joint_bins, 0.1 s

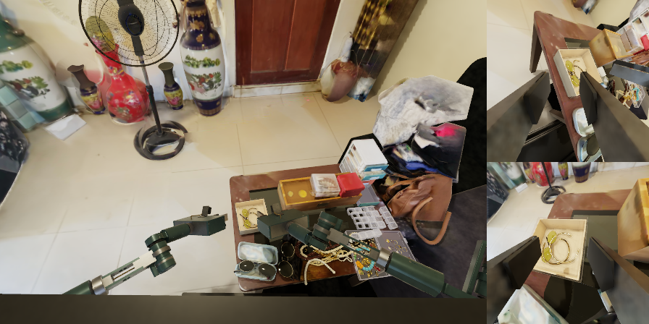R joints -72 71 28 -86 -4 37 57, 496 -80 105, 63 40 -67, 35 -91 -21, 53. L joints -81 -79 143 -96 13 34 -58, 470 91 117, 53 -53 -66, -21 -84 50, 32. Torso joints 16. Base. Camera 108 0 914, 62 1 -79, 1 -100 0

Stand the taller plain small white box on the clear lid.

128 131 133 128 128 133 120 166 128 128 128 128 128 128 128 104 128 128 128 128
